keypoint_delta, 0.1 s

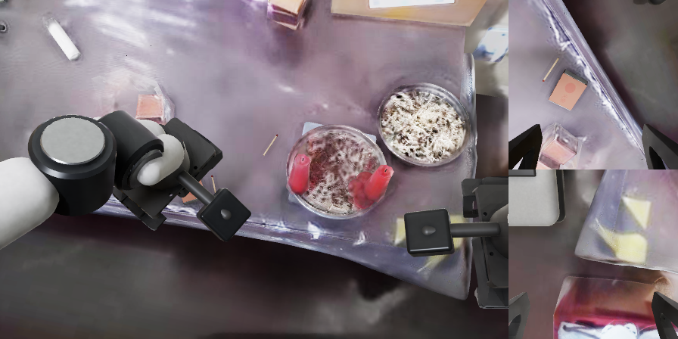R 258 581 114, -1 100 -1, 1 1 100, 89. L -98 612 199, 1 100 1, -64 1 -77, 72. Camera 739, 0 94 35, 100 0 0

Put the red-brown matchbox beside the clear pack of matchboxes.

R500500500 L503515516492499514506500484
